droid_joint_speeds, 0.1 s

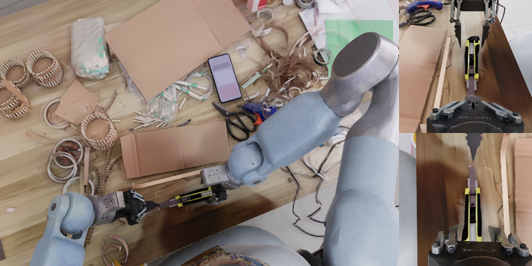R joints 24 47 -111 114 66 -22 12, 274 -102 41, 9 33 -94, 97 -24 1, 52. L joints 45 -52 13 -94 10 11 67, 305 35 45, -15 -60 -79, -97 24 0, 0. Camera 106 4 1322, 25 -13 -96, -47 -88 0

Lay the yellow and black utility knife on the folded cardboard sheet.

[-0.15, 0.12, 0.03, -0.15, 0.01, 0.06, 0.04, 0.50, 0.01, -0.04, 0.03, 0.08, 0.02, -0.06, -0.04, 1.00]
